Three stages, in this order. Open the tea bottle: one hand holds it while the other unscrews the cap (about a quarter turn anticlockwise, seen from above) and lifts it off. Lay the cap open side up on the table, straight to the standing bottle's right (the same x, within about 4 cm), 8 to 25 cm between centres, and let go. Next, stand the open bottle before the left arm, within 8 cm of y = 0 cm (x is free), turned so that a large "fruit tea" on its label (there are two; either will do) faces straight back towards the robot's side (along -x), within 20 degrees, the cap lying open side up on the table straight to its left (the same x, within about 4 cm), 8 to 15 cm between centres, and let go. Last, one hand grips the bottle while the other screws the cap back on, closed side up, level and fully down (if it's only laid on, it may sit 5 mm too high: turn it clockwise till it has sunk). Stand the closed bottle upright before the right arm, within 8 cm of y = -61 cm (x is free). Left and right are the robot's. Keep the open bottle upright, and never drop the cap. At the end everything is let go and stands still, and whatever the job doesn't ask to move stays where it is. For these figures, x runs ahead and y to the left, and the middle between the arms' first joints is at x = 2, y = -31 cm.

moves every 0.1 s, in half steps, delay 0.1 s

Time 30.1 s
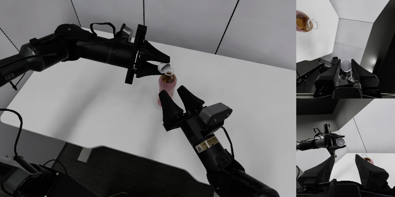C560 R515600315452485587576543549059 L511590327597523492524404517029

R507438504518502514500
R507438504518502514500 L502504499
R507448504516502512500 L501504502
R509454502513502511500
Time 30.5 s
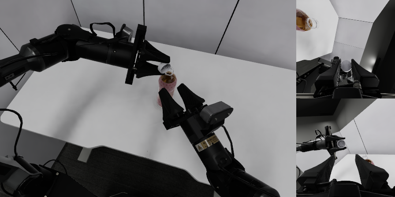C560 R515598315452483586575543550059 L511590327597522492523404518029

R509456502513502511500
R509456502511502511500
R505454509511502511500
R500454515511502511500
R492452525511502509500
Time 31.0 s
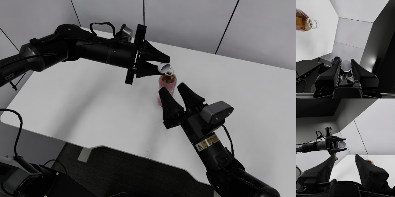C560 R515597315453482586575543550059 L511590327597522492523404518029

R486456533511502509500
R488464530508502508500
R489470528506502507500
R491470525506502507500
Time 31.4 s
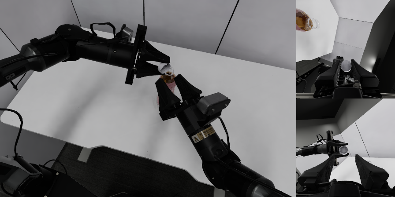C560 R512594319453479586574543551059 L511590327597522492523405518029

R490470524506502507500
R491472521506502507500
R493472519506502507500
R493472519506502507500
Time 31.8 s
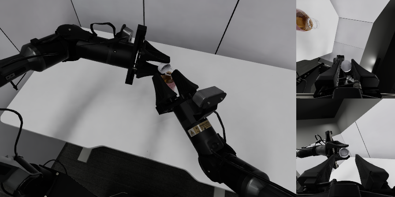C560 R511593322453479586574543551059 L511590327597522492523405518029

R493472519508502506500
R494472516508502506500
R497474513506502507500
R500474508506502507500
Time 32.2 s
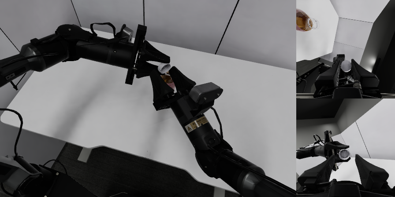C560 R509592324453479586575542551059 L511590327597522492523405518029

R502476506506502507500
R502476506506502507500
R502476506506502507500
R502476506508502506500
R502474506508502506500
R502474506508502506500
R502474506508502508500
R502474506508502508500
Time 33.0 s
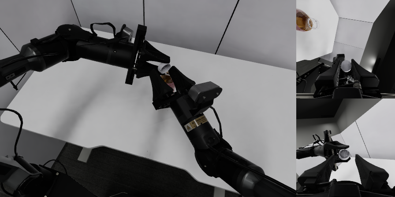C560 R509593324453480586575542551059 L511590327597522492523405518029

R502472506508502508500
R503470503508502508500
R503470503508502508500
R503470503508502508500
R504470505508502508500
R504470505508502508500
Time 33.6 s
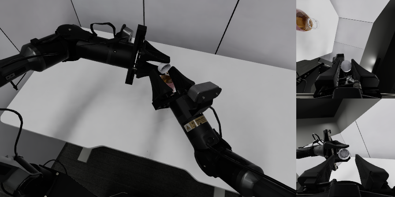C560 R509593325453480586575543551059 L511590327597522492523405518029

R503474503508502506500
R503478503506502507500
R503478503506502507500
R502478501508502506500
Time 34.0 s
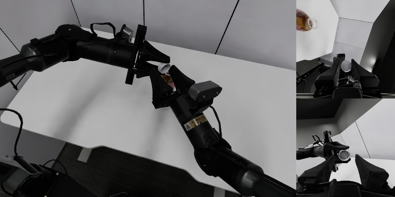C560 R509592325453480586575543551059 L511590327597522492523405518029

R502478501507500504500
R502478501507500504500
R503480503506502507500
R502480501506502507500
R503480503505502505500
R505478503505500505500
R505476503507500504500
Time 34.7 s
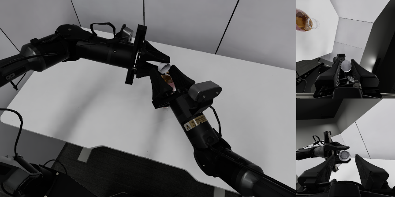C560 R509592325454479586575543551059 L511590327597522492523405518029

R507472504505502505500
R507468504505502505500
R507468504505502505500
R509466504508502506500
R511468503508502506500
R511470501508502506500
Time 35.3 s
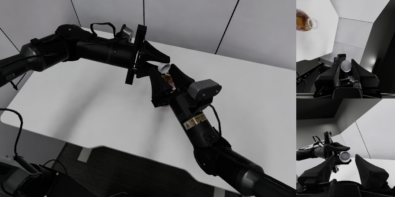C560 R509591325454480586575543550059 L511590327597522492523405518029

R509472502508502506500
R509472502508502506500
R508470500508502506500
R508472500508502506500
R508472500508502506500
R508470500508502506500
R508472500507502504500
R508472500507502504500
R508472500508502506500
R509472502506502507500
R509472502506502507500
R509472502506500507500
R509472502506502507500
R509472502506502507500
R506472500507502504500
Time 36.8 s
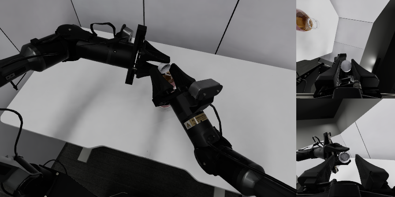C560 R509591325454480586575543550059 L511590327597522492523405518029

R506472500507502504500
R506472500507502504500
R508472500508502506500
R509472502506502507500
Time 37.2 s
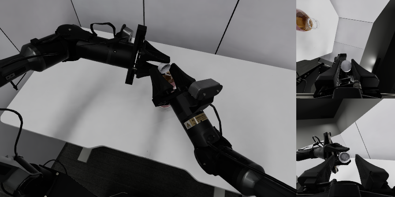C560 R509591325454479586575543550059 L511590327597522492523405518029

R506478500505500505500
R506480500505500505500
R506482500505500505500
R506482500505500505500
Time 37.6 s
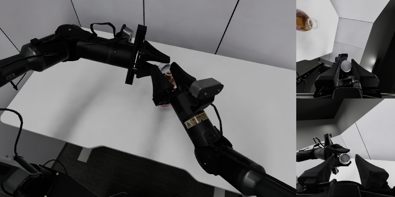C560 R509590325454479586575543550059 L511590327597522492523405518029

R504482501505500505500
R504482501505500505460
R504482499505500505460
R504482499505500505460
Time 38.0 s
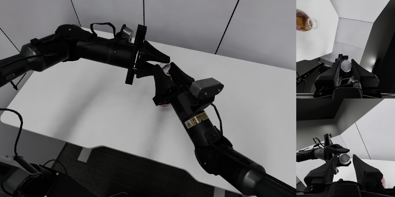C560 R509590325454479586575543551037 L511590327597522492523405518029

R504482501505500505472
R504482499505500505473
R504482499505500505473
R504482499505500505490
R504482501505500505490
R504482501505500505490
R504482499505500503490
R504482499505500503490
R504482501505500503490
R504482501505500505490
R504482499505500505490
R504482499
R504482499505500503490
R504482499505500503490
R504482501505502505490
R504482501505502505490
R504482499
R504482499
R504482501
R506482500
R506482500505502503490
R504482501
R504482499505500503490
R504482499505500503490
R504482499505500503490
R504482499505500505490
R504482501505502505490
R504482501505502503490
R504482499 L501500498500500500534
R504482499505500503490 L500500500500500500534
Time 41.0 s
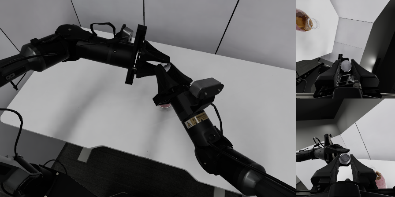C560 R509590325454479586575543551029 L511590327597522492523404518032

R504484499 L500500500500500500526
R504484501 L500500500500500500507
R504486501
R504486501
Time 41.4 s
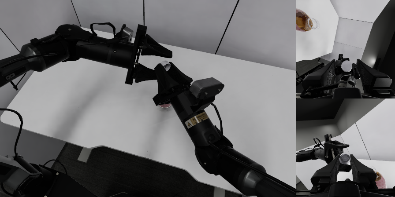C560 R509589325454478586575543551029 L511590327597522492523404518061

R504486499
R504486499 L484498500
R504486499 L468494503
R505498503498502501490 L447504504504498505500
R508508506495502497490 L432512502508496512500
R514534515483504490490 L442540502515494523507
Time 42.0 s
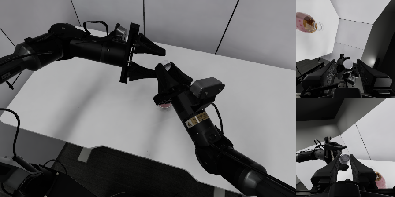C560 R510589325454478586575543551029 L505591329597523493524405519061

R520556519473506485490 L457566504519492532507
R514548515477504486490 L476554503515492525500
R518554514475504484490 L479560508520490528505
R524562512472504481490 L479568508525490530500
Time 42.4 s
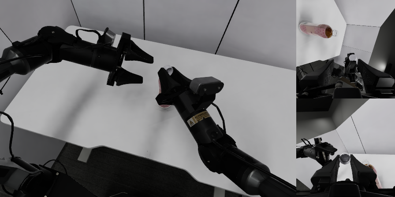C560 R512597328455493589579544543029 L498599330593537499537408514069

R519550509477504484490 L483552505522494525500
R522556506474504482490 L477556508525494528500
R528564505470504481490 L473558514529494531500
R524548504477504486490 L479544508523496525500
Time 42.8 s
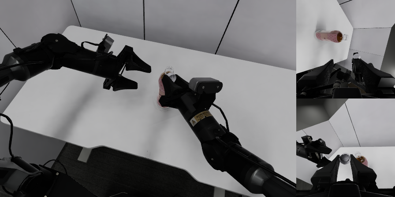C560 R516607329457511590584542535029 L495609331586550507550414506072

R527554499475504484490 L475544513528496525507
R532560497470504483490 L471548514533496528507
R526546497477504486490 L477536513527496522500
R531550491473504485490 L473534516529498523500
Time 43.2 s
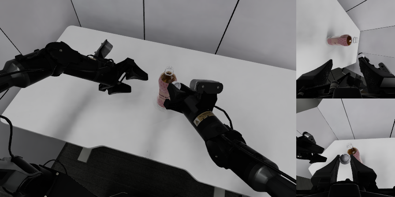C560 R520617328461529587588539526029 L492617332578561515562422496078

R536558488469504484490 L469534517534498526500
R531544491476504488490 L475524513531500521500
R531552493473504485490 L473522516533502522507
R534558495468506482490 L470522519537502523507
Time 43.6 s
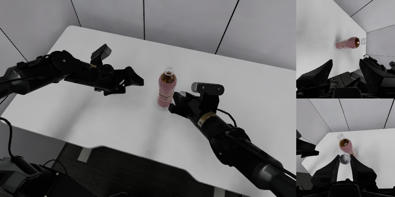C560 R525625326466545582592536518029 L488623334570568524571431486080

R537572506461506480490 L467520522544504525507
R534586518456504477490 L467516524549506526500
R534590526454504476490 L473508524551508525505
R533590528454504476490 L477502523552510523500
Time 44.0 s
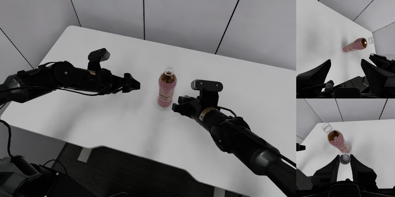C560 R530635328474564572596528510029 L483628336561570537579446471088

R536586525454504477490 L483494521552512521505
R541586522454504477490 L486488518551514519500
R547582518454504477490 L492480515552516515506
R550580515454504477490 L497474511551518513500
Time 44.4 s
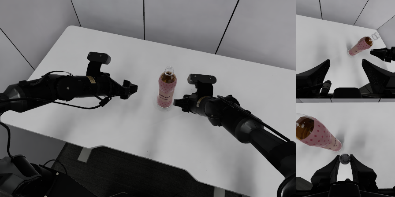C560 R536648333484582554598518502029 L480630338555567550582467453095

R553578510454504477490 L505472509553520510500
R554578506455504479490 L511472509553522510500
R544580502464504483490 L523488525553524510500
R535582499472502487490 L535502538552524508500
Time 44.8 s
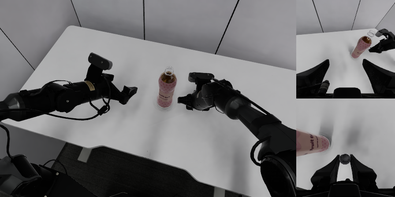C560 R543659336495594534600507497029 L480628340557557559578487439097

R520572497483500492490 L554522539542528501500
R511560495491500496490 L564536534534532497500
R506544498 L554530522523526494500
R504532499 L557532505518530489500
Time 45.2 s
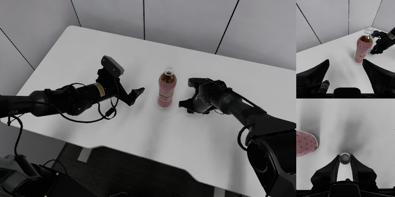C560 R546669336499597525600502496029 L488634346564547561567505426097

R505526496 L565534494513536486500
R505522495 L556524491510532485500
R505518495 L557522480505534482500
R506518492 L561520473502536479500
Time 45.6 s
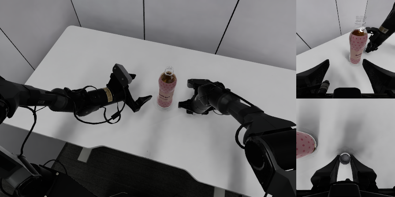C560 R546671336498597526600503496029 L495643345575542551554506416097

R506516492 L553516473498532480500
R506516492 L542508472500528484500
R505514495498502499528 L527496484501516487500
R505514495498502499528 L517488493501508489500
